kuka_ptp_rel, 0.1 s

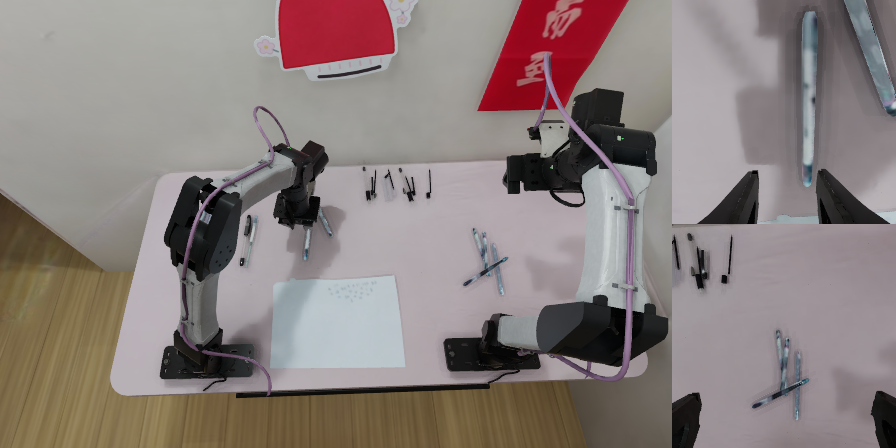R joints -13 75 90 -79 -5 -11, 275 -359 300, 43 -1 -90, -2 -100 0, 90. L joints -32 117 87 -63 0 -24, 316 113 67, -4 2 -100, -14 -99 -1, 30. Camera -160 25 934, 48 0 -88, -2 -100 -1

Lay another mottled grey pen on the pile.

L: PTP_REL {A1 -0.21, A2 0.53, A3 -0.24, A4 0.64, A5 -0.04, A6 -0.33}
